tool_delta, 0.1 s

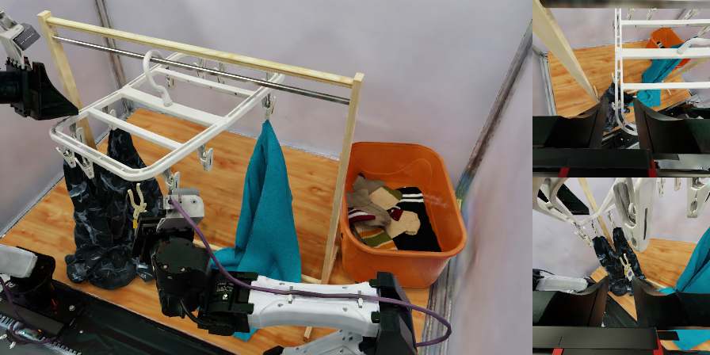R -195 596 500, -33 -6 94, 89 32 33, 43. L -390 502 712, 68 38 62, 72 -21 -66, 46. Camera 962, 0 70 71, 100 0 0

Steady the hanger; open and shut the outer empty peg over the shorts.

R504459514495506491499 L495495513503503500499
